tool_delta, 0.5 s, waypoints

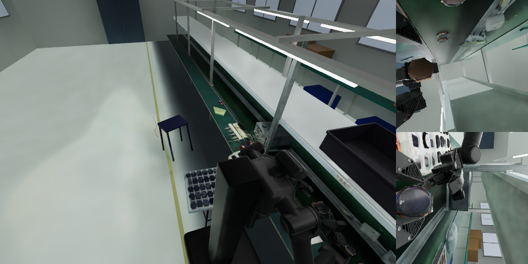R 846 1196 664, 4 1 100, 100 -2 -4, 54. L 829 1197 753, 49 -1 -87, -19 -98 -10, 74. Camera 1350, 0 63 78, 100 0 0

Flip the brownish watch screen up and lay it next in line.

R450556443516438491459 L527464518518479558501
